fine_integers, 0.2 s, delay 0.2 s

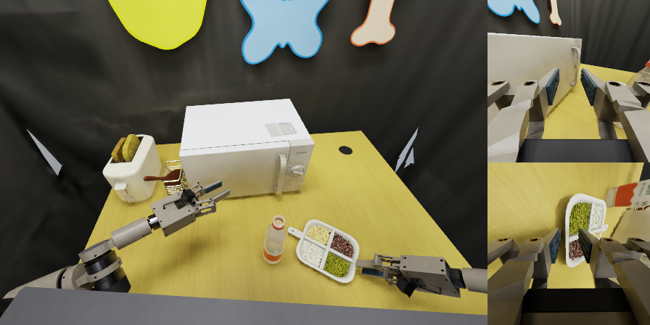R 297 -309 47, 31 62 -72, 33 64 69, 26. L 436 98 199, 64 -76 -11, -77 -64 0, 31. Base. Head 3 45. Camera 76 7 673, 70 5 -71, 6 -100 -2
29703,-30882,4715,6449,26865,10835,2630,43622,9791,19946,18091,-8427,16172,3148,0,0,0,547,7817

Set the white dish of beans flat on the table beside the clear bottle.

29560,-31170,7116,6449,26865,10835,6048,43619,9782,19959,18082,-8448,16198,3210,-7,0,0,545,7817
